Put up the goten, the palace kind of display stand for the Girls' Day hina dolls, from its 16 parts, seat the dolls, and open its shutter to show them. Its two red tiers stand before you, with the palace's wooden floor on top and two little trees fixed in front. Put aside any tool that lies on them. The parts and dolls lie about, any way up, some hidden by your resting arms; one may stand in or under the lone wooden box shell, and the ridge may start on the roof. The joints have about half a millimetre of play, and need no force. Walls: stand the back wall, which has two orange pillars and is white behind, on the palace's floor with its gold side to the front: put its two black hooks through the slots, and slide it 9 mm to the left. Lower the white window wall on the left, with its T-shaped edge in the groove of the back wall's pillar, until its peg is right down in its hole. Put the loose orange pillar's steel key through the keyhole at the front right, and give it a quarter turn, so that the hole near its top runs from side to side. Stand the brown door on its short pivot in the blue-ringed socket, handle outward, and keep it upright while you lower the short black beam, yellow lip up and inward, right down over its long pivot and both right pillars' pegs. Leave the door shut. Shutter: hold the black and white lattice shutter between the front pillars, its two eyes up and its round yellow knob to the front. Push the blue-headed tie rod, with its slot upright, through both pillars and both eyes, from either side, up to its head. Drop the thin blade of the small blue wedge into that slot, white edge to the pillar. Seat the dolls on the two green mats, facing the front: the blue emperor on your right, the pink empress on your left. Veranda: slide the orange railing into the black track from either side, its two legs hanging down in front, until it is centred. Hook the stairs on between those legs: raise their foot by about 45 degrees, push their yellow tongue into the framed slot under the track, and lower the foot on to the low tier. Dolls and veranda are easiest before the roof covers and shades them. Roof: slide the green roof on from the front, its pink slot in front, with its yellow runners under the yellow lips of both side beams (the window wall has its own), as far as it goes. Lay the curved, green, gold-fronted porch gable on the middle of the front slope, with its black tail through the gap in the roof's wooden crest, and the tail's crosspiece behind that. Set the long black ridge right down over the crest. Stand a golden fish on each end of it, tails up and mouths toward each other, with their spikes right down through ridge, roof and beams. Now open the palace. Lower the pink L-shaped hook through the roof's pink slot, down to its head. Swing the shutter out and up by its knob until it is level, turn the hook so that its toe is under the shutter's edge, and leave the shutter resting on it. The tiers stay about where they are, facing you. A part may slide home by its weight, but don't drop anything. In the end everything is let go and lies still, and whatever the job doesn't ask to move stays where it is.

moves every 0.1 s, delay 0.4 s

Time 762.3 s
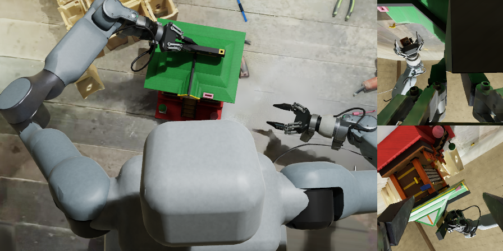C580 R565829322408530527462455420080e636726259 L506800367586548483518503598016e397739304

L500501500
L500503500
L499503501
L499503501
L500503501
L500505501
L500508500
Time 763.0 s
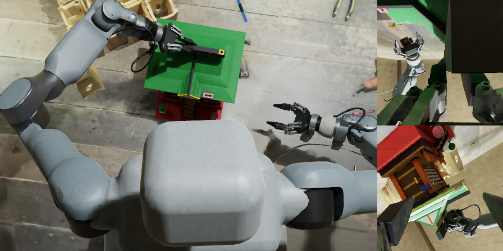C580 R565829322408530527462455420080e636726259 L506801367586547483519502598016e397740304

L499509500
L500508500
L500506500
L500505500
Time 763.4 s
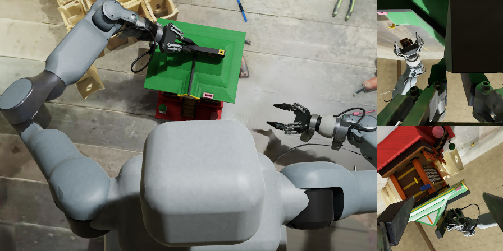C580 R565829322408530527462455420080e636726259 L506803368586547483519501598016e398740304

L500505500
L500505500
L500503500
hold
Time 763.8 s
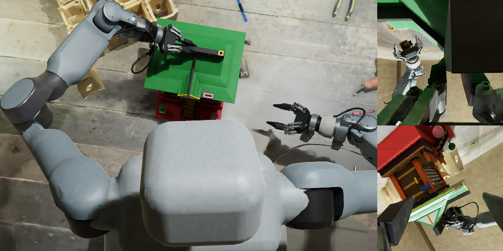C580 R565829322408530527462454420080e636726259 L506805368586547483518501598016e398741304

hold
hold
L500501500500500499514
L500501500500500499511
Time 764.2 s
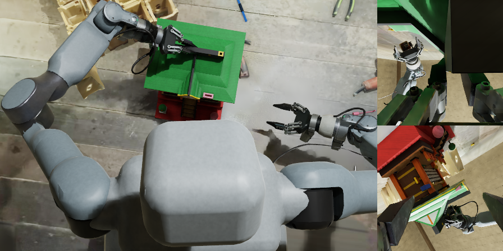C580 R565829322408530527462454420080e636726259 L506806368586547483518501598016e399741304

L500501500500500500509
hold
hold
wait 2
R501510499500500500460 L494491501
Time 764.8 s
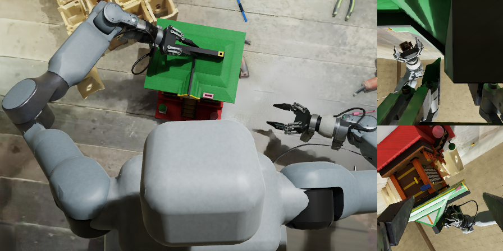C580 R565829322408530527462454420080e636726259 L506806367587547483519501598025e399741304

R501519499500501500460 L487484501499499500500
R504529497499502499460 L479476504499497500495
R507534494499502499476 L477474503499497500495
R517531483496507498487e493516485 L473481499497490501500
R527527475494512496495e500502476 L468489494494483502500
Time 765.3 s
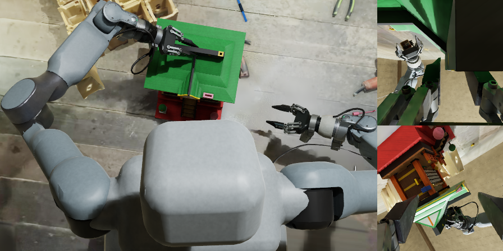C580 R564832322408529527462454420051e635729258 L504804367587547483518502598025e397740303

R538521463491516494500 L463499486491480502500
R541516459489519494500 L465501485490479502500
R542514453488519493500 L462505484490477503500
R540514451488518492500 L460505484490476503500
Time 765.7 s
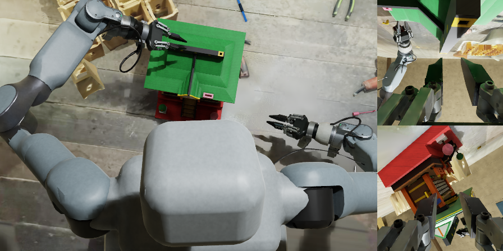C580 R572845314414535536450451428027e633732254 L490797368587548497499509600021e385734292

R542512451487517491500e509470482 L455508482489476503500
R542512452486517490500e508471484 L452510482489475503500
R544510456486517489500 L449513483489475503500
R544508456486517489500 L448515483488475503500
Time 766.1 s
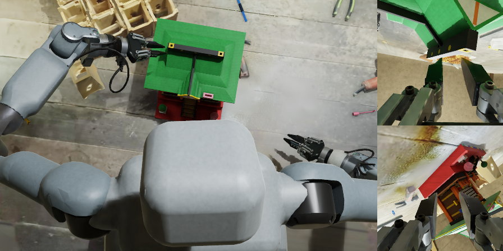C580 R588850300428548551430449450027e636724247 L475799365584552517468521592021e373728276

R545506456485516488500 L445517484488475503500
R545506455484515487500 L443519484489475503500
R546504458484514486500 L443521484489475503500
R546503458483513486500 L442523483488475503500
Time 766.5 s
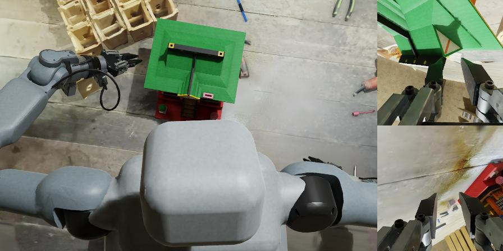C580 R607855282451568554413454480027e639713244 L454804360571560537436533570021e366716260

R547502460483512486500 L442525483488476503500
R547500463483511485500 L442526484489476504500
R541501469485509487500 L441528484489476504500
R535503474487507489500 L441528484489477504500
